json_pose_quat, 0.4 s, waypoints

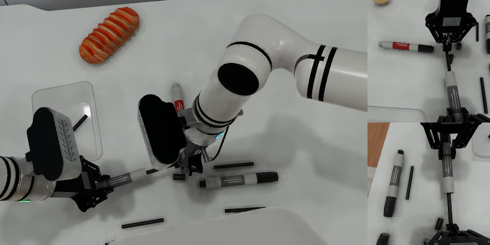R 306 6 52, -6 26 -96, 98 20 -1, 6. L 279 141 55, 10 -49 -87, -98 -21 0, 18. Camera 97 22 774, 36 -4 -93, -11 -99 0
{"right": {"position": [0.306, 0.006, 0.052], "rotation": [0.106, -0.627, -0.768, -0.082], "gripper": 0.006}, "left": {"position": [0.279, 0.141, 0.055], "rotation": [0.163, 0.752, -0.606, 0.201], "gripper": 0.018}}

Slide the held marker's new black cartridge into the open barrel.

{"right": {"position": [0.298, 0.052, 0.053], "rotation": [0.105, -0.624, -0.770, -0.084], "gripper": 0.000}, "left": {"position": [0.279, 0.140, 0.055], "rotation": [0.162, 0.752, -0.607, 0.201], "gripper": 0.000}}
